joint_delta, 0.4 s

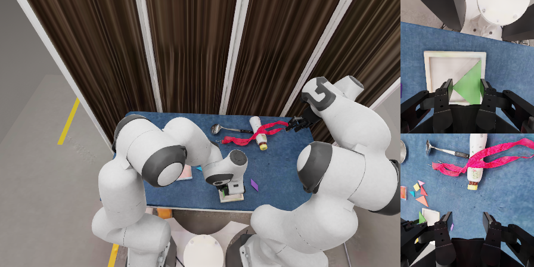R joints -43 3 20 -120 19 113 -93, 505 -385 269, 0 35 -94, 28 -90 -33, 50. L joints -10 16 -38 -147 26 158 52, 269 -97 52, 0 1 -100, -21 98 1, 45. Camera -127 35 1111, 56 2 -83, 7 -100 2

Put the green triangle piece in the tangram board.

L466535545509560523466460
